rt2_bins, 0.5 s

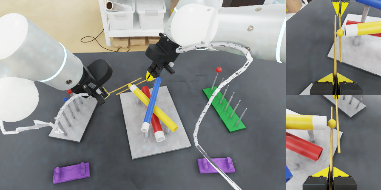R 733 -11 60, -15 47 -87, 83 54 15, 3. L 640 148 74, 38 -31 -87, -82 -55 -16, 4. Camera 183 23 592, 66 -1 -75, -2 -100 -1

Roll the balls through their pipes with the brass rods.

0 128 128 128 128 128 128 255 99 106 157 125 133 128 255
